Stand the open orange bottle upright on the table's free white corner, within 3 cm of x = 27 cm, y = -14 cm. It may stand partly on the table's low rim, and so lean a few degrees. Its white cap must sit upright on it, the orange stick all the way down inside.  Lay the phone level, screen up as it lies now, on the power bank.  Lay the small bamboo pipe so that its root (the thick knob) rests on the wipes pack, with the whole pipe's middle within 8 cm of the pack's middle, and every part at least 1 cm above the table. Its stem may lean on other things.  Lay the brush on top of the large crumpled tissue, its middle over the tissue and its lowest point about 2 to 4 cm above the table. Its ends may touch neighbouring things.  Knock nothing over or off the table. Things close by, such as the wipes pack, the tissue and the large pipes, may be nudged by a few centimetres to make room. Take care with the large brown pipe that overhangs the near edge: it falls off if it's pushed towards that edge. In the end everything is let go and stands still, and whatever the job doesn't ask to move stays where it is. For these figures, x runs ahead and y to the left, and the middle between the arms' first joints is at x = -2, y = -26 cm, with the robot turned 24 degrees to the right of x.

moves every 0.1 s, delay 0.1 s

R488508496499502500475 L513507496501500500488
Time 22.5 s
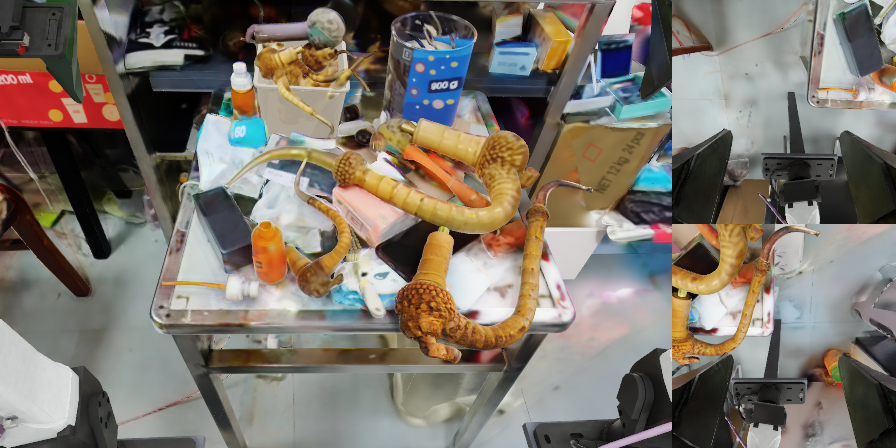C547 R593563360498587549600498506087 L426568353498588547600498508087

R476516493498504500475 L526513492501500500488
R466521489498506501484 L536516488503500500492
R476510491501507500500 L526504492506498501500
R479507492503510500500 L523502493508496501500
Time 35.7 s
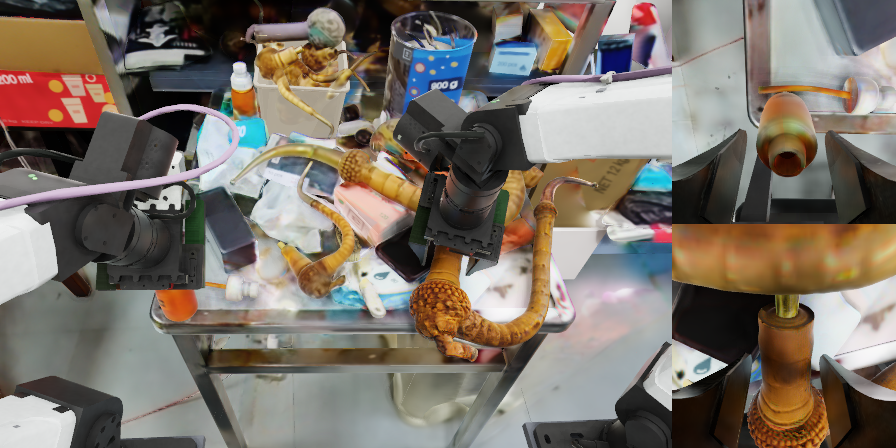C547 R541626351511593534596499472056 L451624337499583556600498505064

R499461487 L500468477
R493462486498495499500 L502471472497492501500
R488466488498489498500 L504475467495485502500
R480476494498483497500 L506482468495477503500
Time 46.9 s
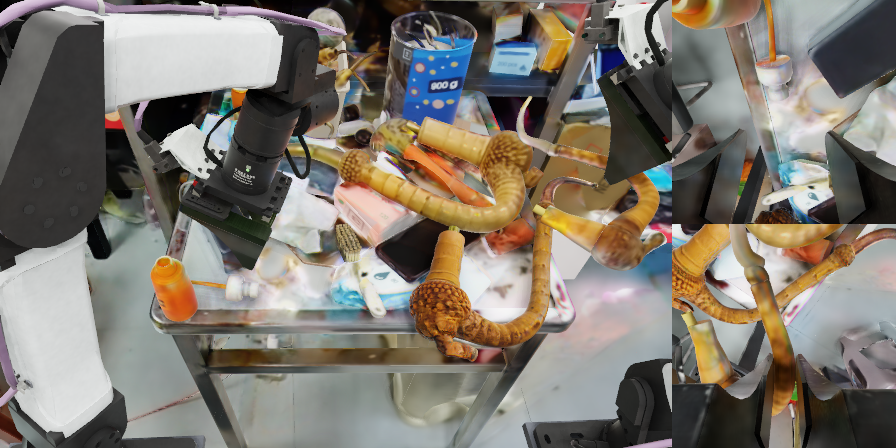C547 R578582349471588537579500561017 L475619346464593494514512598064

R500498502 L493514495496491501500
R500499502 L492514496497492501500
R501499502 L492514496497491501500
R501499502 L492515495496491501500
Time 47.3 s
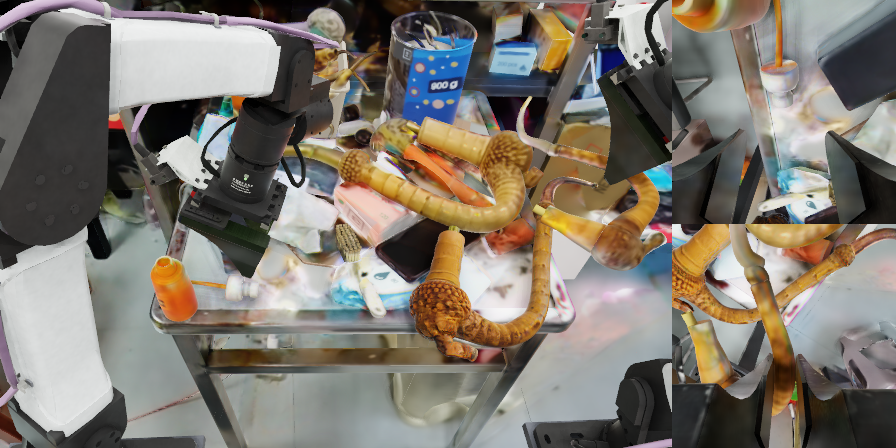C547 R578582349471588537579500561017 L475622345464593491509513599064

R501499502 L492515495496491501500
R500499502 L492514495496492501500
R500499502 L493511496496494502500
L494508496497495502500
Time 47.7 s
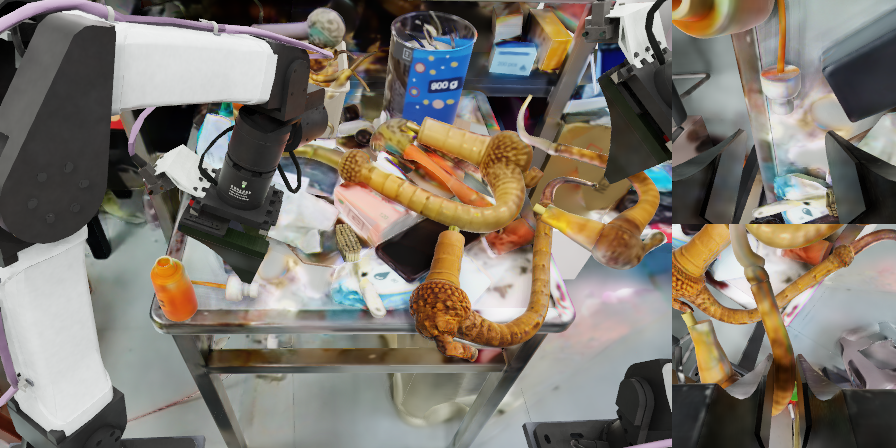C547 R578582349471588537579500561017 L474624345465593489506514599064

L494507496497495502500
L494506496497495502500
L493506495497495502500
L494505495497496502500
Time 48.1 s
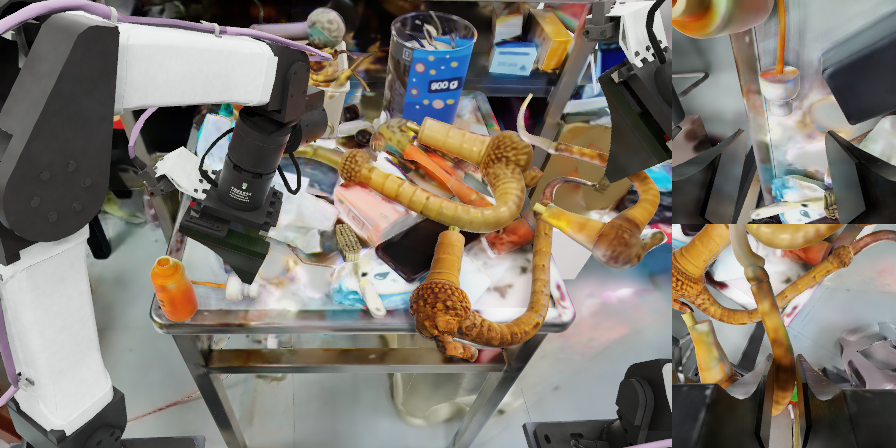C547 R578582349471588537579500561017 L474625345465593489504514599064

L495503496497497501500
L498501498
L498500498
L499499498
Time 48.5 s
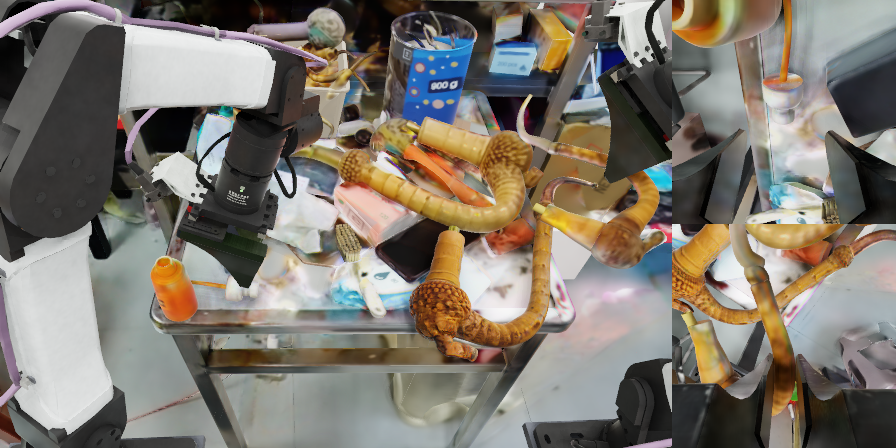C547 R578582349471588537579500561017 L473626344465593486501516599064

L499499498
L499499498
L499499498
L499499498
L499499498
L499499498
L499499498
L499499498
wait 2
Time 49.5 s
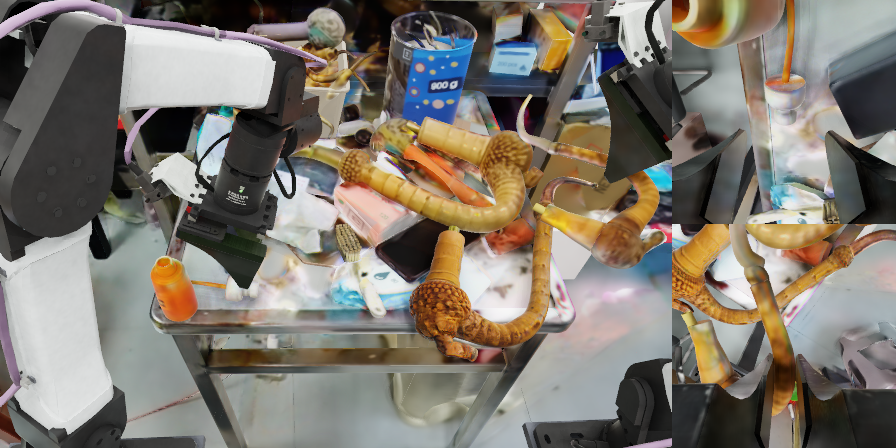C547 R578582349471588537579500561017 L473626344465592485500516599064

hold
hold
L499503499504502499484
L498506497507504499484
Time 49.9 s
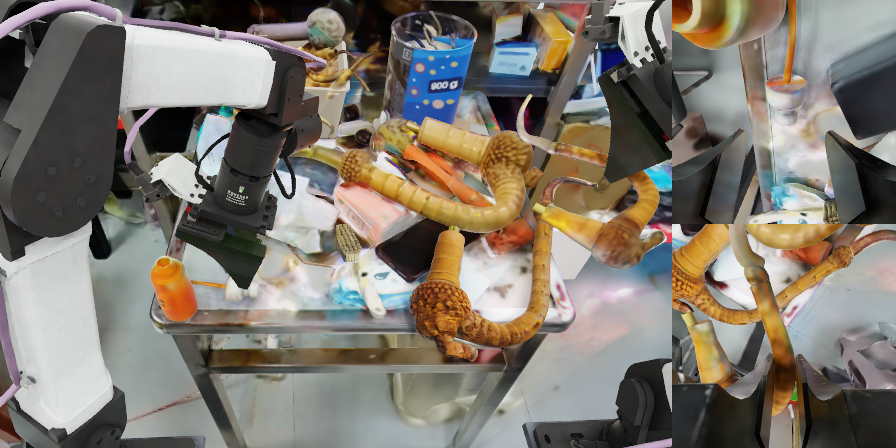C547 R578582349471588537579500561017 L472626343465592484500517599061

L498508498510505498490
L502505507515506496500
L503504514516505495500
L504506516514505496500
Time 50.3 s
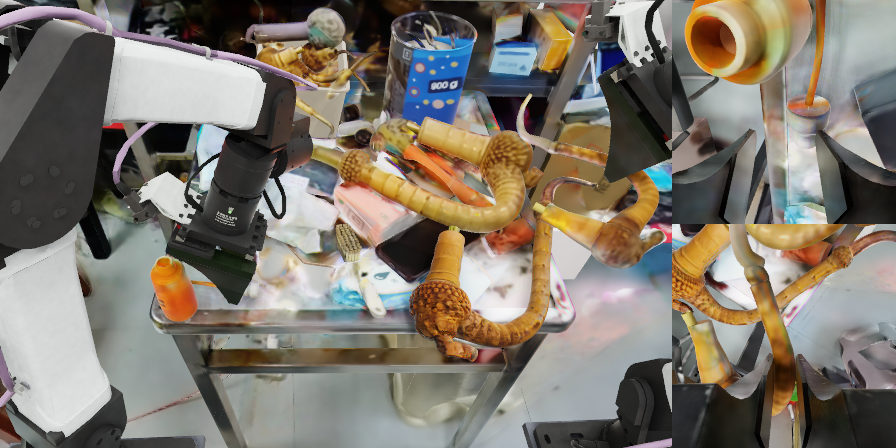C547 R578582349471588537579500561017 L469630338464592484500517599048

L504508516511505497500
L502510515510505498500
L502508513508504498500
L501508510507504499500
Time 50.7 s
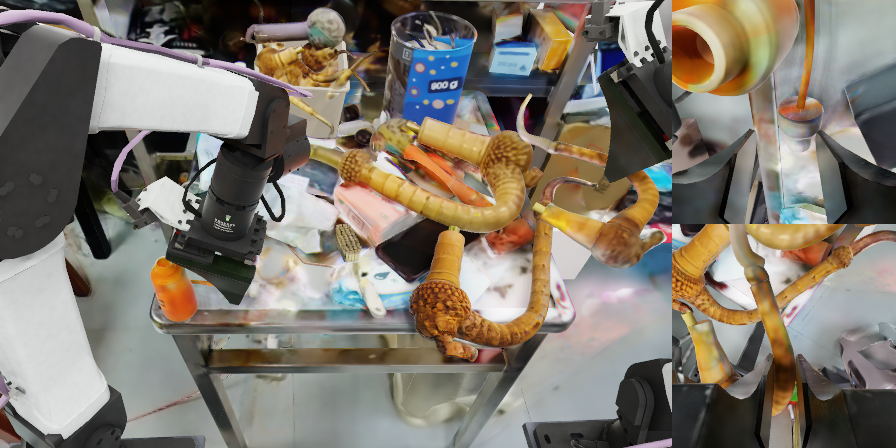C547 R578582349471588537579500561017 L469632340465593490502512599048

L501508509506504499500
L502507512507504498500
L502507512507504498500
L501508513507503498500
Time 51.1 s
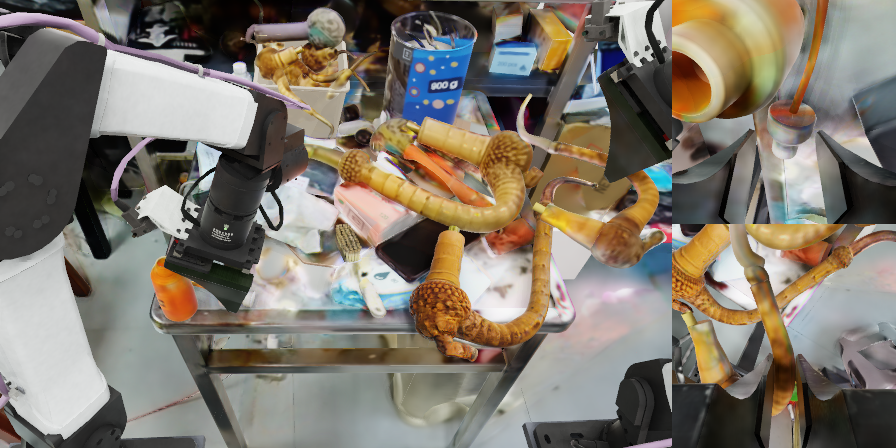C547 R578582349471588537579500561017 L469634338465593490503512599048

L501507514507503499500
L501505514507503499500
L502503514507503499500
L501503513506503499500
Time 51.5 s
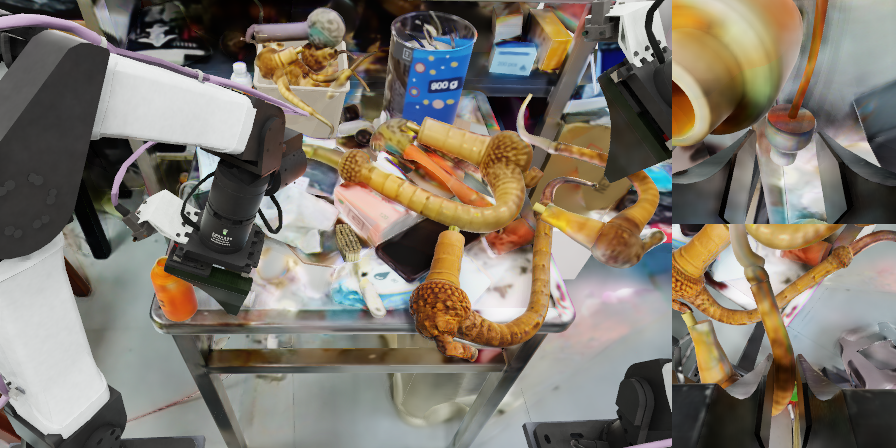C547 R578582349471588537579500561017 L468636339466593490504512599048

L501502513506503499500
L501502512506503499500
L501501511506502500500
L501500508504501500500
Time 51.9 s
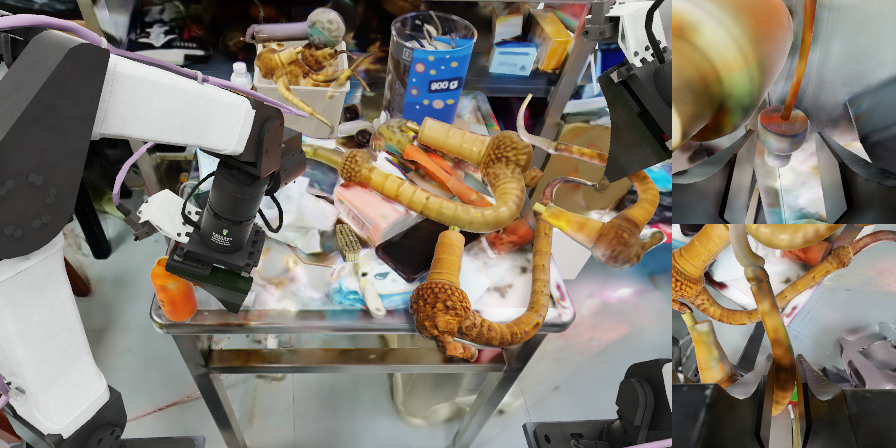C547 R578582349471588537579500561017 L468637340466594493505509599048

L501499506503501500500
L501498503
L501498501
hold
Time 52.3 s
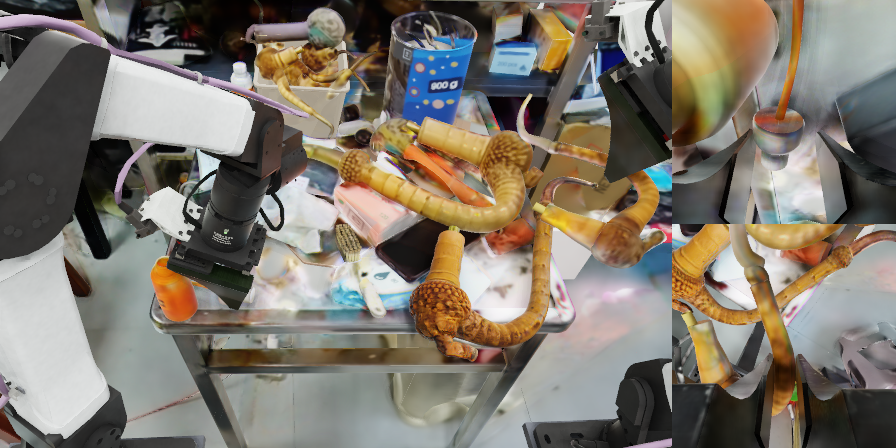C547 R578582349471588537579500561017 L468637342466594496506507600048

L501498500
L501498500
hold
hold
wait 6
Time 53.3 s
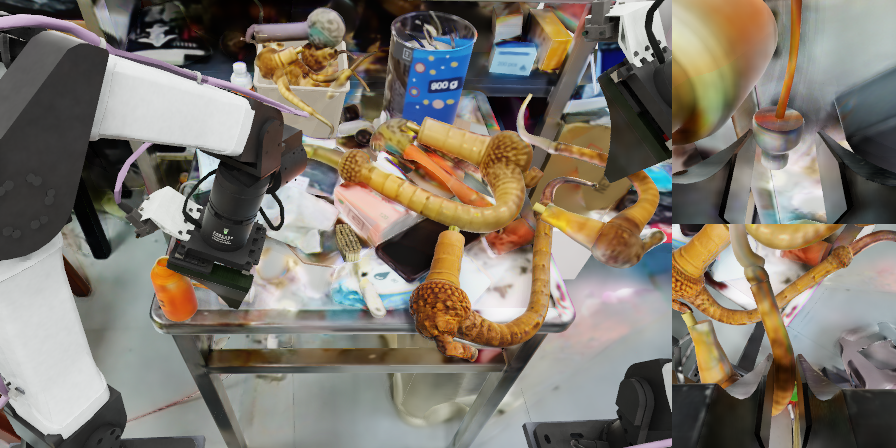C547 R578582349471588537579500561017 L468637342466594496506506600048

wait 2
L499500499
L497500498501502500500
L496500497
L495501496501504501500
L494504495500504502500
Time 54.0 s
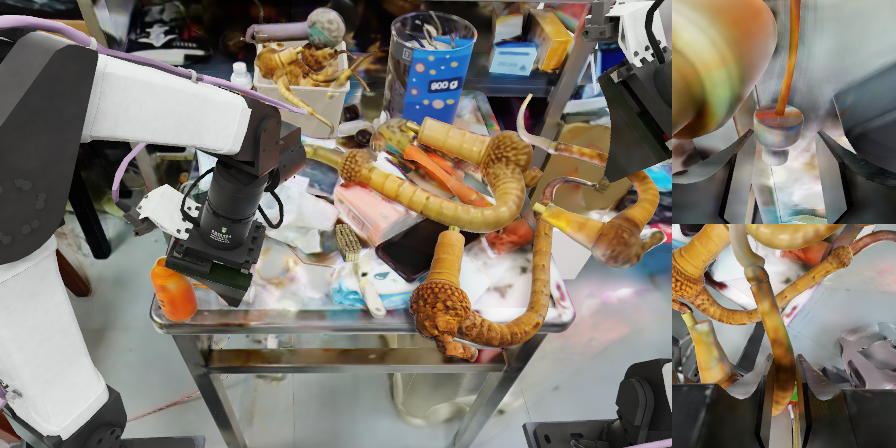C547 R578582349471588537579500561017 L468635342466594498507505600048

L493505496500505502500
L494505497501504501500
L496504499501503501500
L498504500
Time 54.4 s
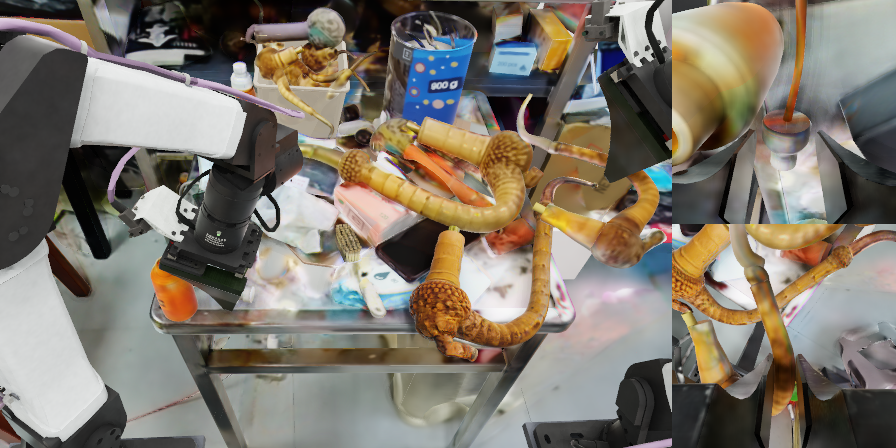C547 R578582349471588537579500561017 L467635340465594499510505599048

L499504501
L499505501
L499505501
L499505500
L499504499
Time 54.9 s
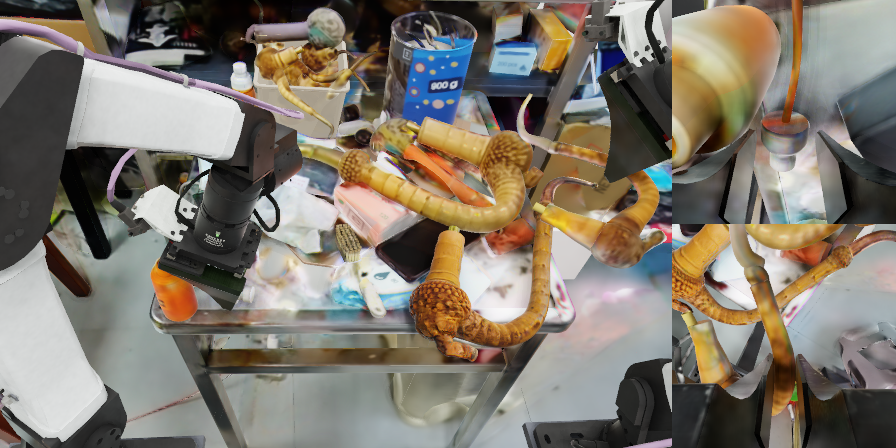C547 R578582349471588537579500561017 L467636341465594500511504599048

L499503499
L499502499
L499502499
hold
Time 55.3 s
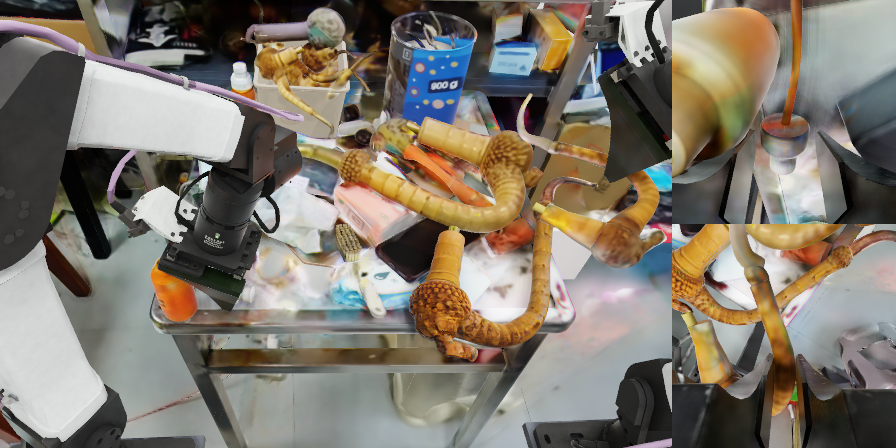C547 R578582349471588537579500561017 L466636341465594501511504599048

hold
L500501499499500500476
L500501499499500500476
L500501499499500500485
L500501499499500500489
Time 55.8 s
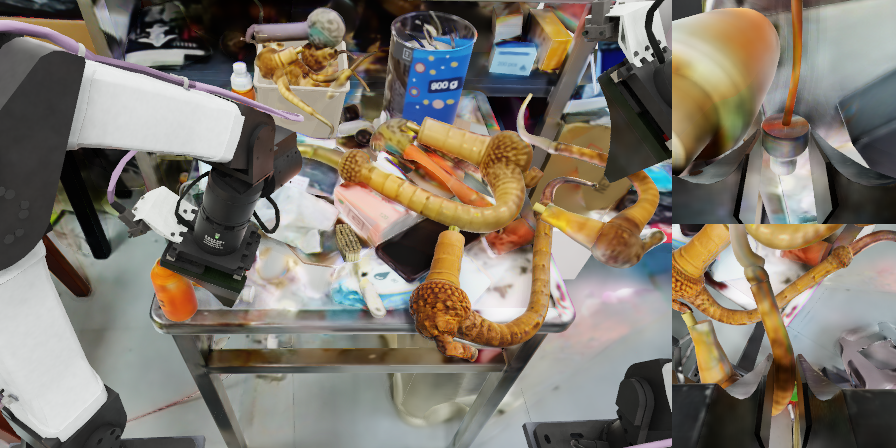C547 R578582349471588537579500561017 L466636341465594501512504599036

L500501499499500500489
L500501499499500500489
L500491502
L501482505
L501466506500500497490
L501451505500500495490
L498436500500500491490
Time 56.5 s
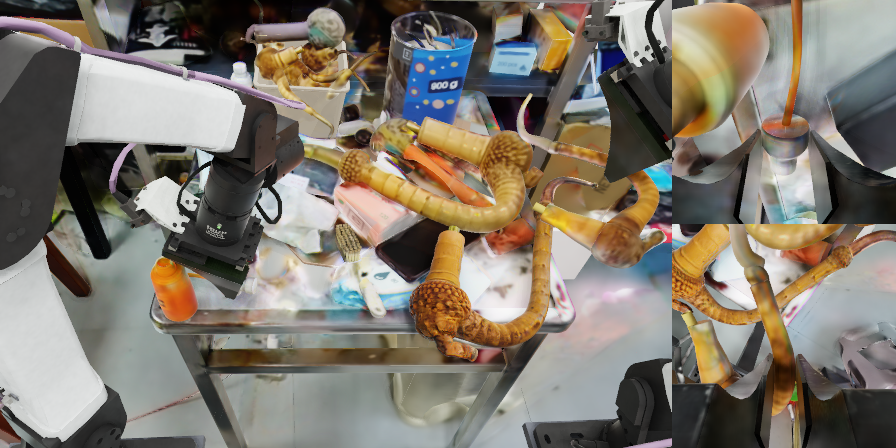C547 R578582349471588537579500561017 L467633343466594502513503599036

L499422495500500488490
L497421490500498482490
L496428484499496478490
L494446479496494475490
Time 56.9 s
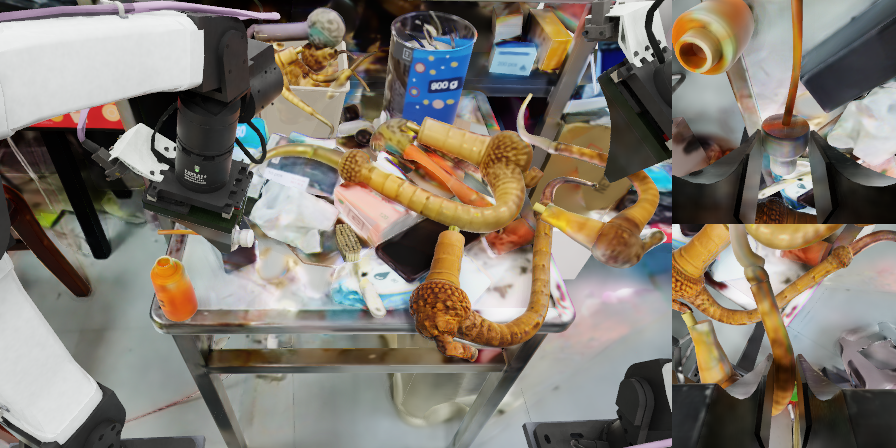C547 R578582349472588537579500561017 L467613347477597506511496599036

L497456479496494472490
L501464481497494471490
L504466485499494469490
L507466486501493469490
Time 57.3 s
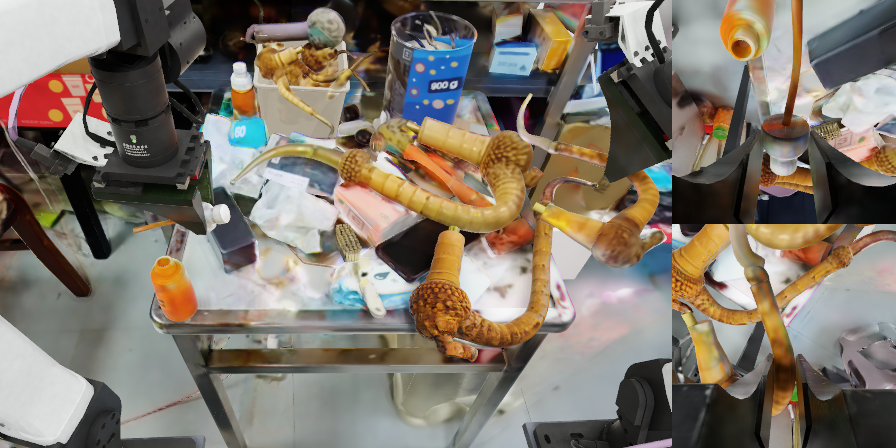C547 R578582349472588537579500561017 L462603344498600502500498600036

L507467486502493468490
L508468485502493468490
L507470485502493468490
L508471486503493468490
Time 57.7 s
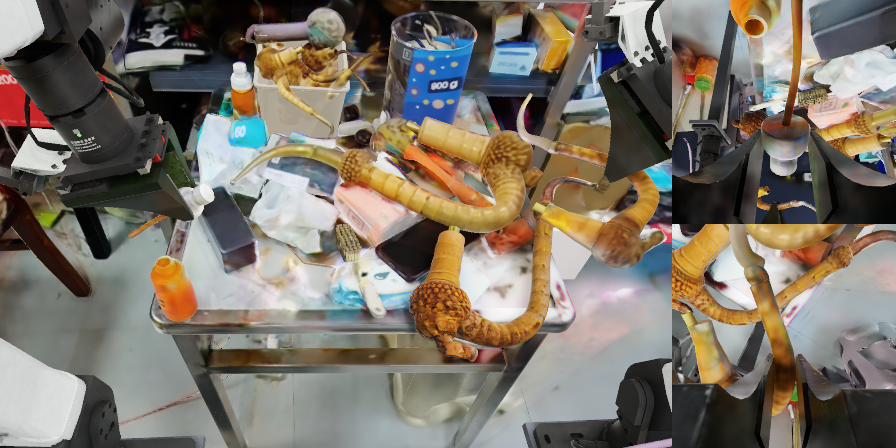C547 R578582349472588537579500561017 L460596342524597505487498599036

L508471486504492468490
L507472487506491469490
L507472488508490469490
L506473490510489470490
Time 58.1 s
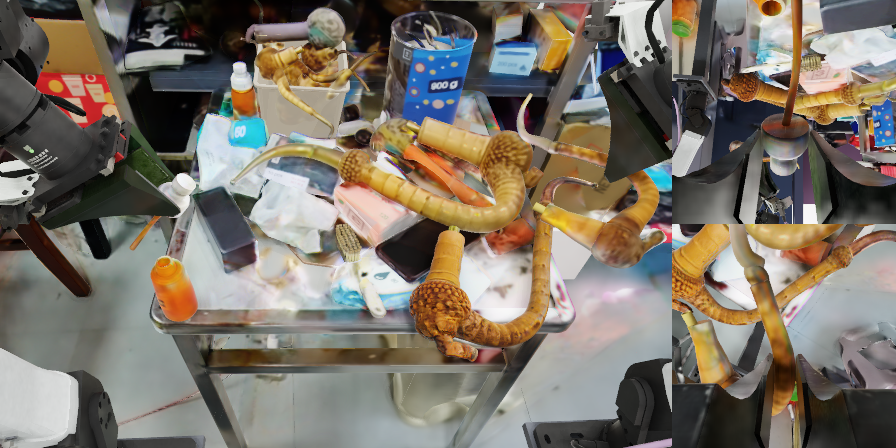C547 R578582349472588537579500561017 L458592340546588511475501597036

L505474491512488471490
L504474493513488472490
L503474494514487472490
L502474495514486472490
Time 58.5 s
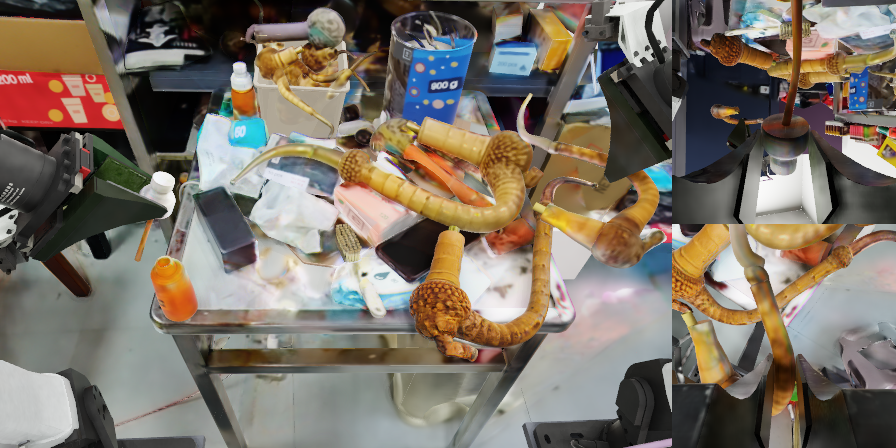C547 R578582349472588537579500561017 L455591338562574525461502592036

L501474496515486473490
L502479497514488476490
L503482498513490480490
L504484499511492484490
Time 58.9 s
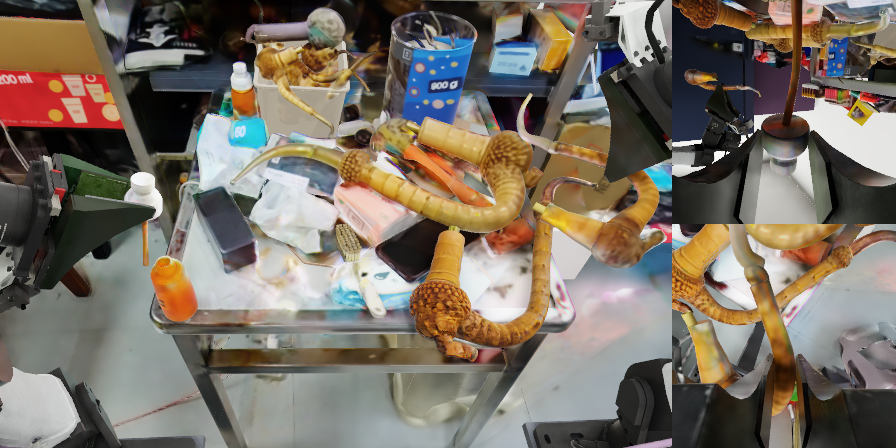C547 R578582349472588537579500561017 L453590336571558540449504586036

L505485500510495489490
L505487501508496492490
L504490502507497494490
L503492503507497495490
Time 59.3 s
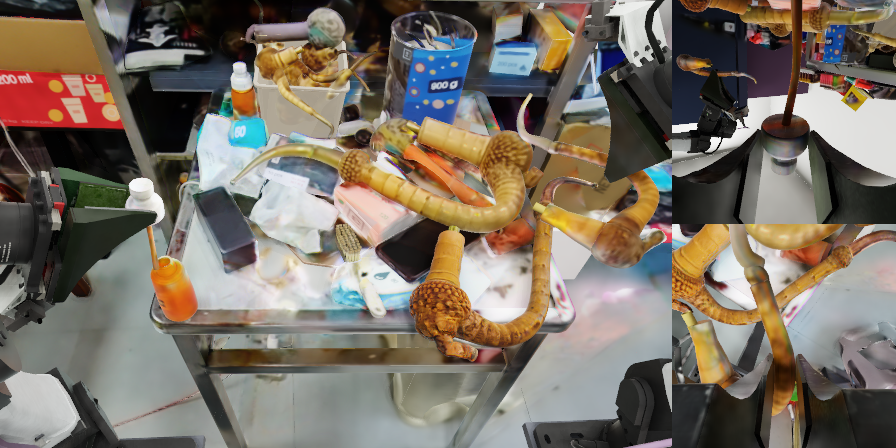C547 R578582349472588537579500561017 L454591335574551543447506584036

L501491504508497496490
L501489504508497496490
L500487505508497496490
L500487505507496496490
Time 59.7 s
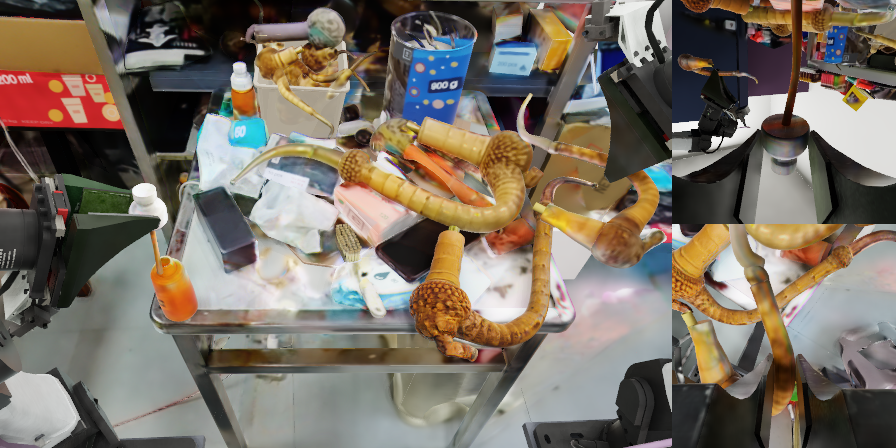C547 R578582349472588537579500561017 L454592335575551543447506585036

L500487505507496496490
L500487505506496496490
L500488504506497497490
L500491503504498498490
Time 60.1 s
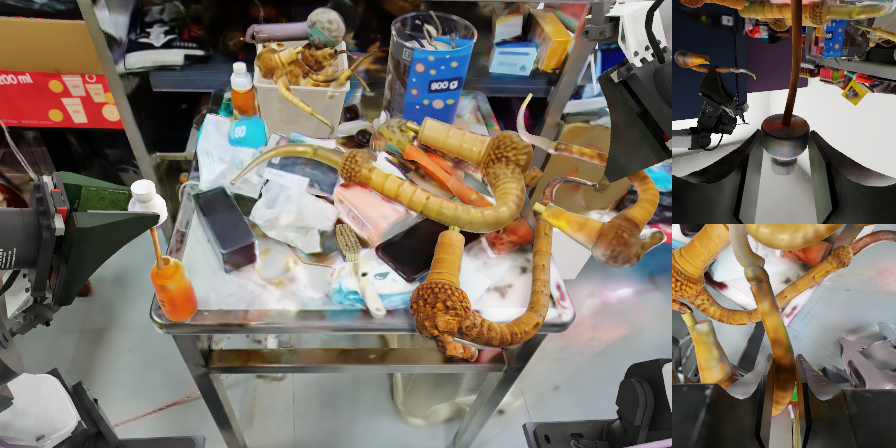C547 R578582349472588537579500561017 L454590335575548546446504584036

L500494502502498498490
L500497501
hold
hold
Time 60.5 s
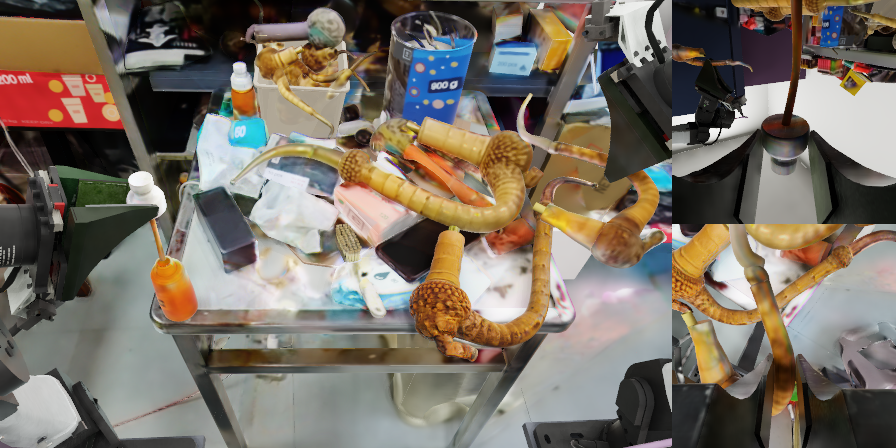C547 R578582349472588537579500561017 L454588336575545549444502583036

hold
hold
L500502500
L500504500
L499505501
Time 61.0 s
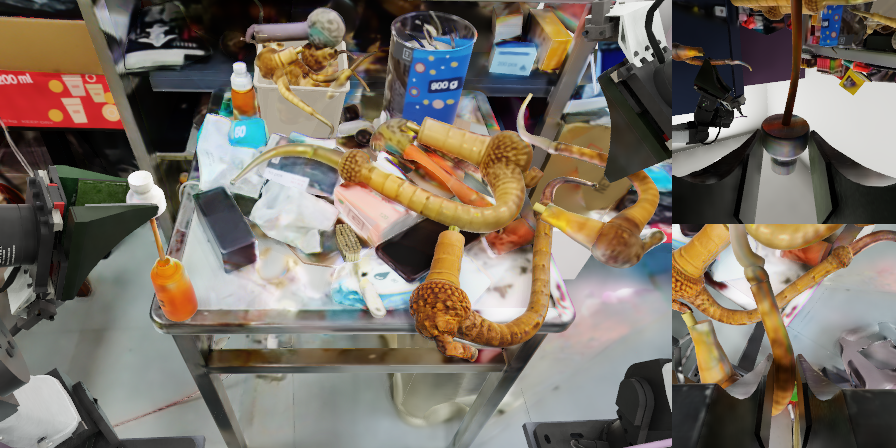C547 R578582349472588537579500561017 L454588336575545549444502583036

L500506500
L500507500
L500508500
L499507500
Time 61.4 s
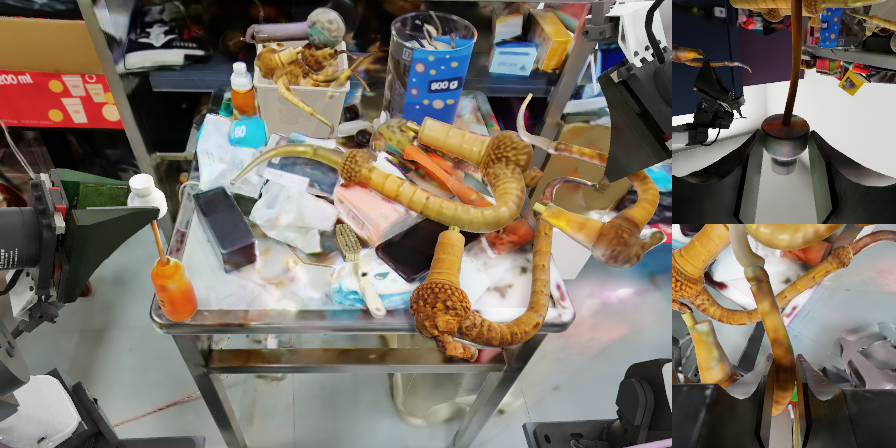C547 R578582349472588537579500561017 L454590336574545549444502583036

L499507501
L499508501
L500509500
L500509500
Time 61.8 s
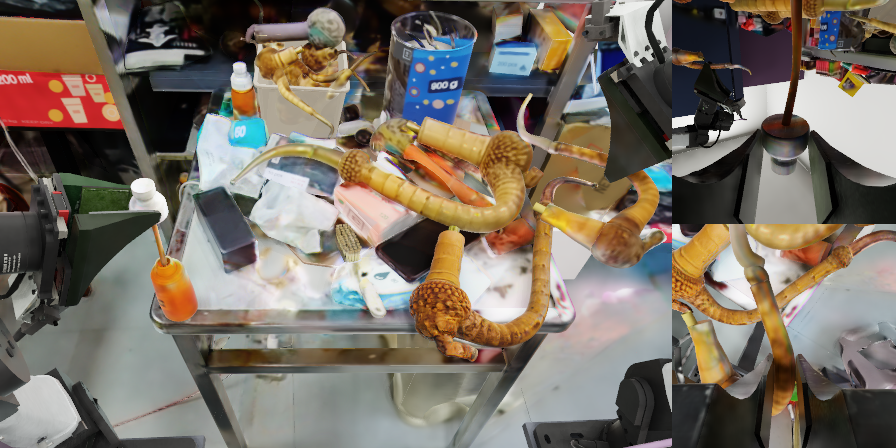C547 R578582349472588537579500561017 L454591336574545550444502583036

L499508501
L499508501
L499508501
L499510501
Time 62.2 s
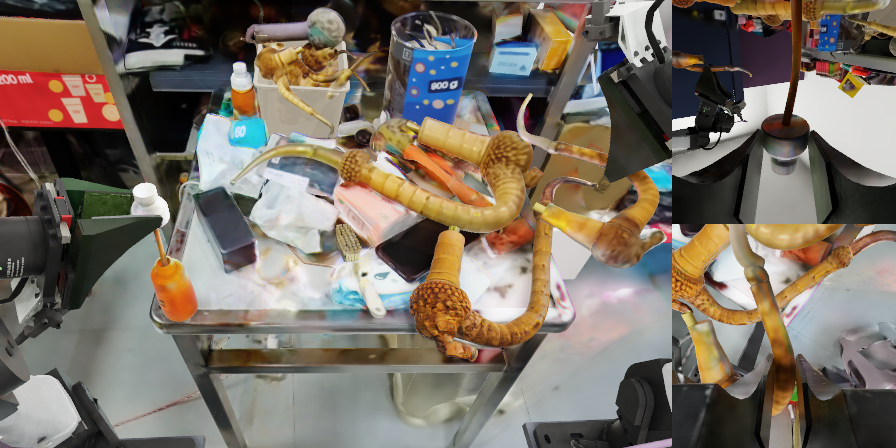C547 R578582349472588537579500561017 L454593336574545550444501583036

L499511501
L499512501
L499513501
L499511501
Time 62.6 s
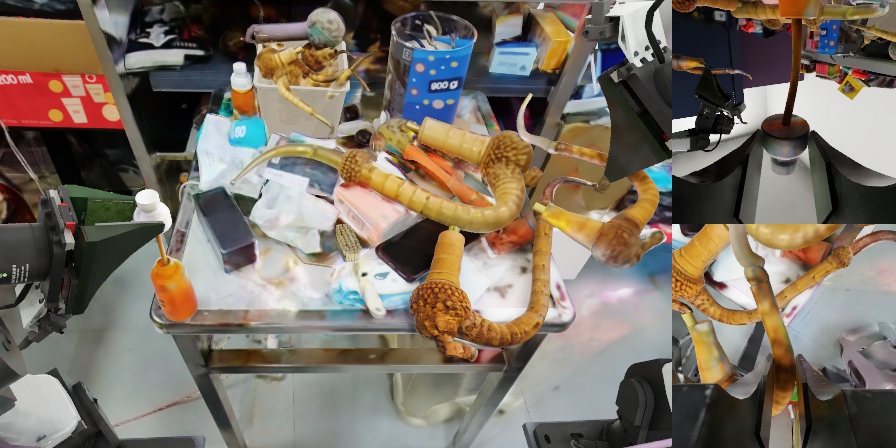C547 R578582349472588537579500561017 L454595336574545550444502583036

L499512501
L499512501
L499511501
L499511501
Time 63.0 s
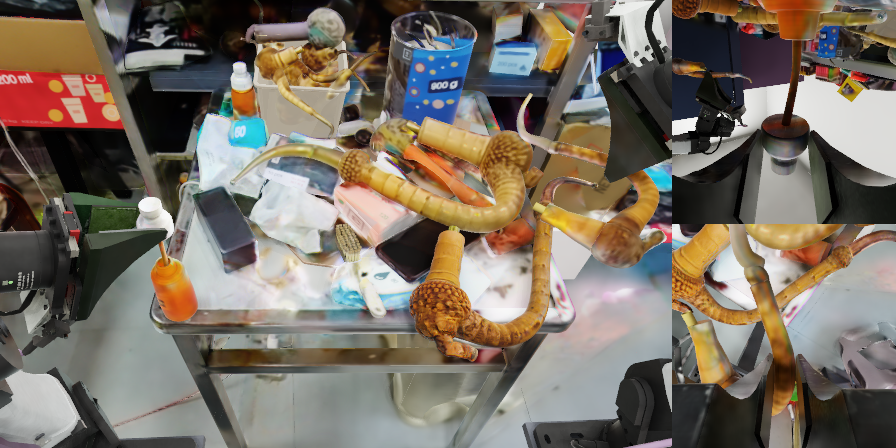C547 R578582349472588537579500561017 L454598336574545550444502583036

L499511501
L500511501
L499512501
L499512501
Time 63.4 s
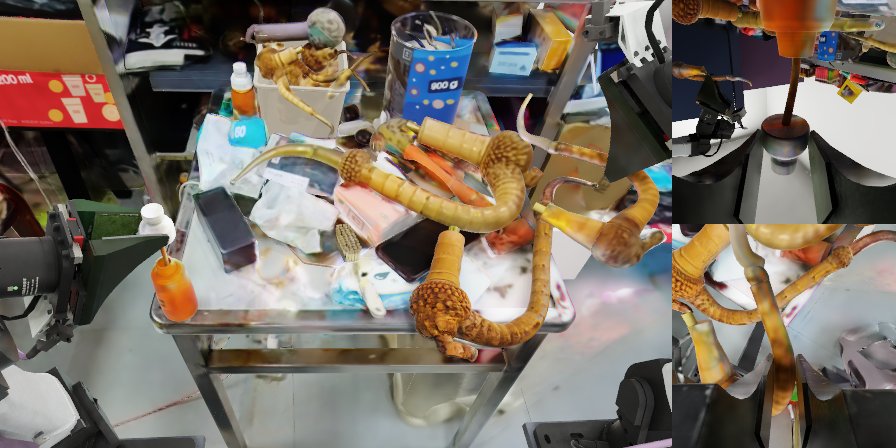C547 R578582349472588537579500561017 L454600336574545550444501583036

L500511501
L500511500
L500512500
L500511500
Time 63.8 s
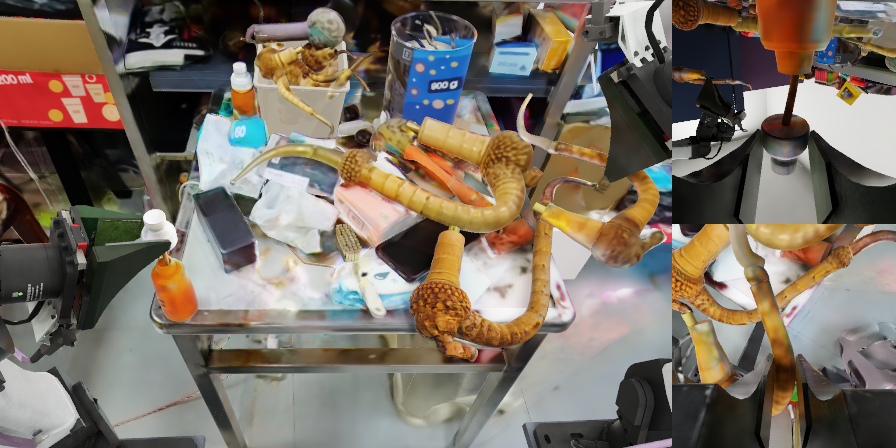C547 R578582349472588537579500561017 L454603336574545550444501583036

L500512501
L500512501
L500511500
L500511500
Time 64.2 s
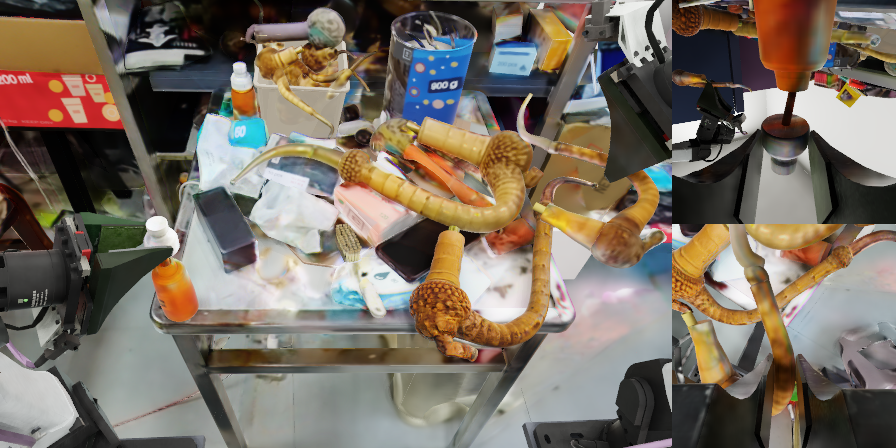C547 R578582349472588537579500561017 L454605336574545550444502582036

L500512500
L500511500
L500512500
L500512500
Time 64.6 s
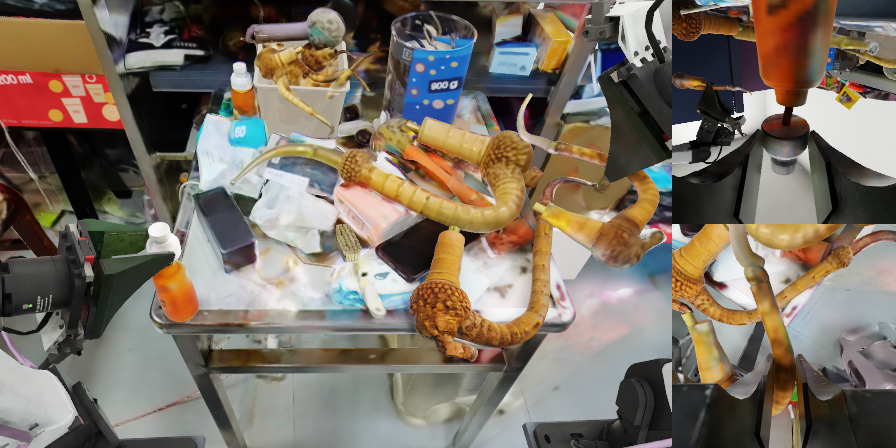C547 R578582349472588537579500561017 L454608336574545550444502582036

L500511500
L500511500
L500512500
L500510500
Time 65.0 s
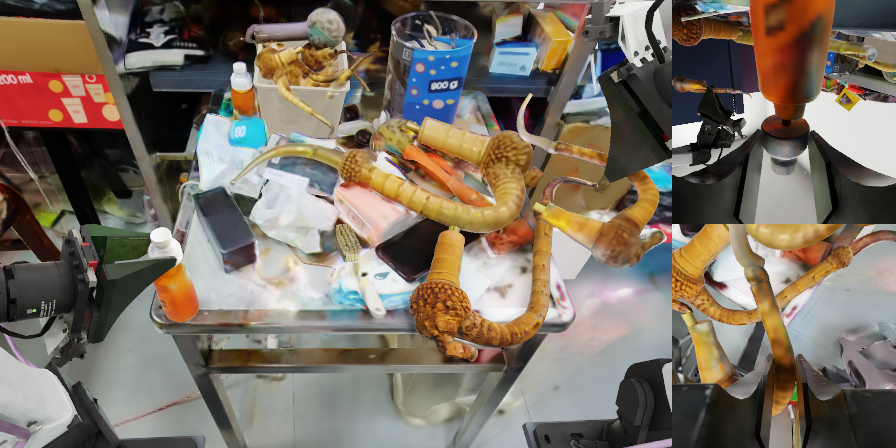C547 R578582349472588537579500561017 L454610336574545550444502582036

L500510500
L500511500
L501512499
L501513499
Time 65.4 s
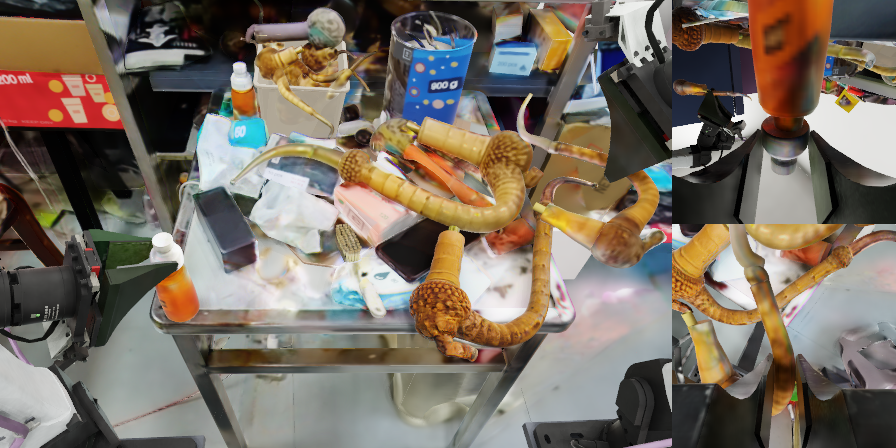C547 R578582349472588537579500561017 L454613337574545550443502582036

L500512500
L500513500
L500513500
L501513499
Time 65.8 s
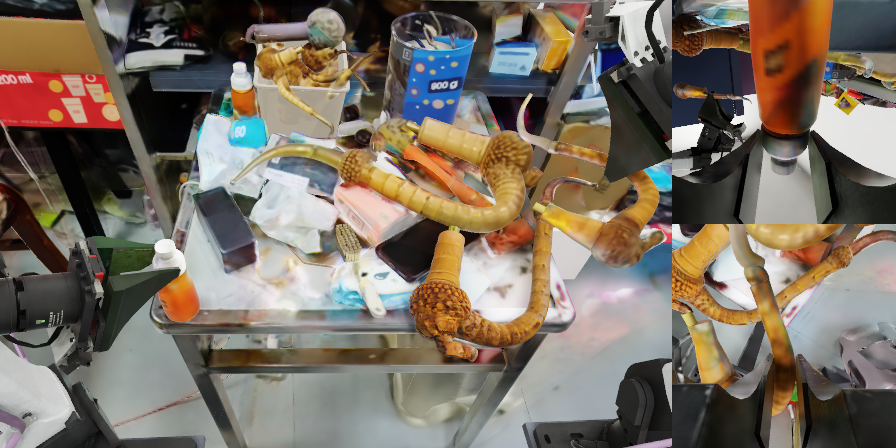C547 R578582349472588537579500561017 L454615337574545550443502582036

L501510499
L500500500500500500490
L500500500500500500490
hold
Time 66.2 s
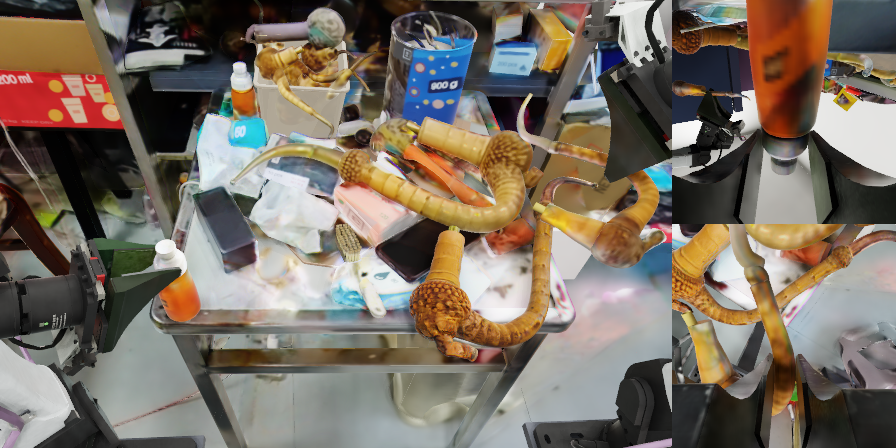C547 R578582349472588537579500561017 L454616337575543551443502582036

hold
L500500500500500500517
L500500500500500500517
L500500500500500500514
hold
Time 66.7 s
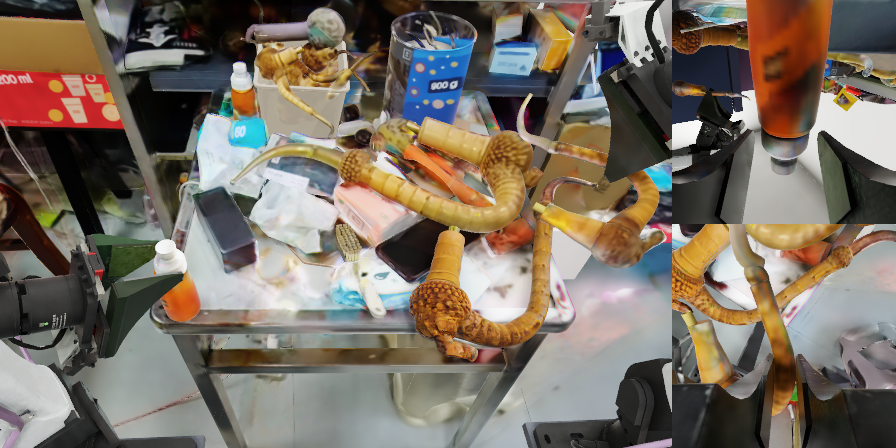C547 R578582349472588537579500561017 L454616337575543551443502582051

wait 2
L492494495
L484488489
L479480484499502501500
L482477479497507502500
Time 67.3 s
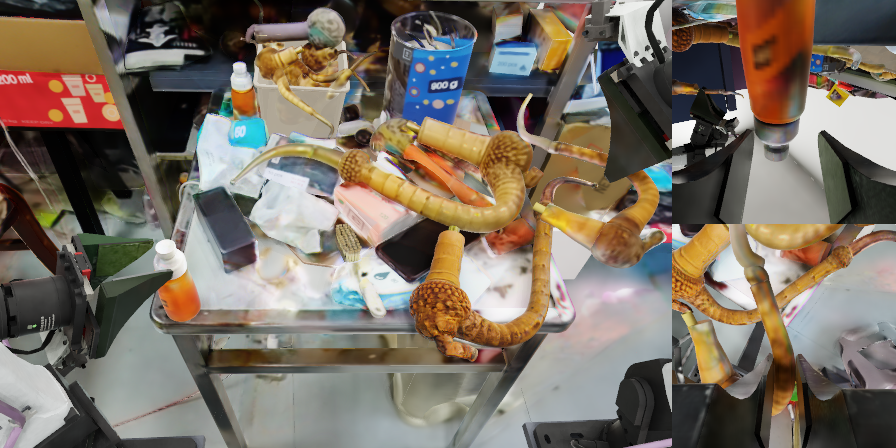C547 R578582349472588537579500561017 L449614337572542555439500579052

L494474476494515507500
L504473475490520510500
L510473476488523512500
L513473476487523514500
